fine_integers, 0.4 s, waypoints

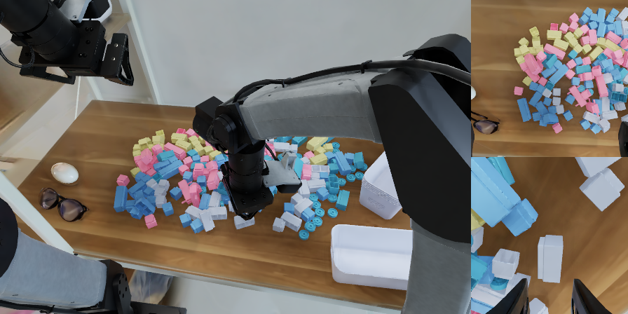R 221 40 59, 4 5 -100, -89 -45 -6, 32. L 273 270 315, 48 0 -88, -1 -100 0, 98. Camera -106 -14 559, 67 13 -73, 13 -99 -6
22108,4012,5942,-26259,16131,-126,3205,27274,26997,31469,30433,-170,7725,9820

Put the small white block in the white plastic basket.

22102,4708,6340,-26154,15960,-45,3438,27279,26996,31476,30431,-172,7731,9820
